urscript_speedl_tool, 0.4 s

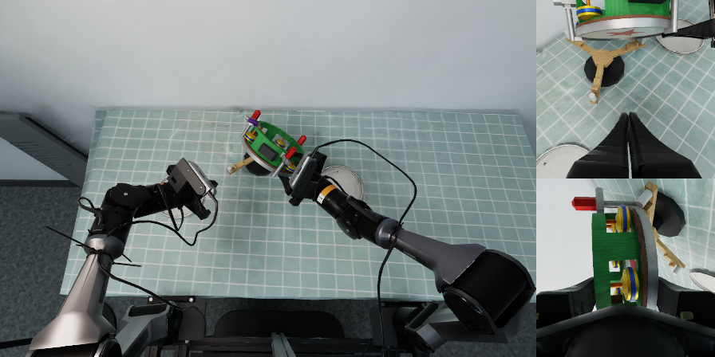R 53 685 327, -59 36 73, -45 60 -66, 61. L -135 660 260, 58 68 45, 61 0 -79, 0. Camera 851, 0 92 39, 100 0 0

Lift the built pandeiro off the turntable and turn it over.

speedl(in_tool([-0.013, -0.006, -0.055, -0.03, 0.07, 0.68]), a=5) # right
rq_move(201) # right
speedl(in_tool([0.000, 0.000, 0.000, 0.00, 0.00, 0.00]), a=5) # left
rq_move(255) # left
